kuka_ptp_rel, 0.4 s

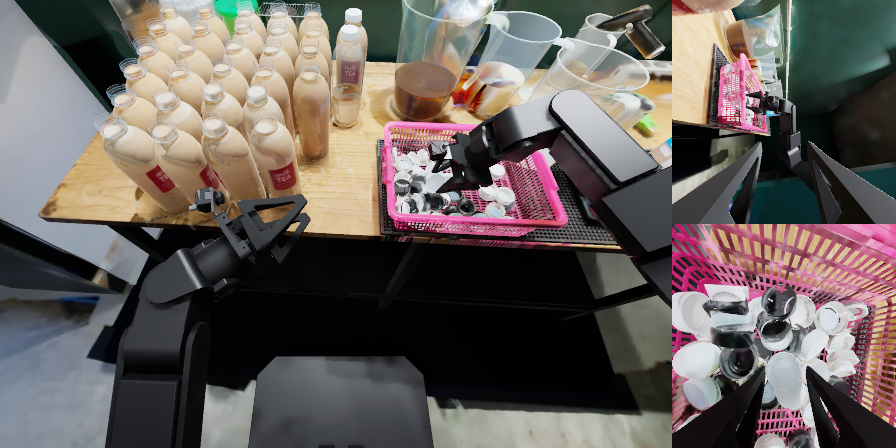R joints -43 34 38 -73 -20 74 42, 590 -201 56, 17 39 -91, 97 8 21, 46. L joints -15 -2 0 127 92 15 -51, 416 71 199, 60 -79 7, -13 -1 99, 52. Torso joints 20. Base. Camera 218 23 508, 50 -1 -86, 0 -100 1

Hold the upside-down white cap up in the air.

R: PTP_REL {A1 0.00, A2 -0.15, A3 0.47, A4 0.17, A5 1.40, A6 -0.54, A7 -0.72}
R: GRIP(46.9)
L: GRIP(51.7)
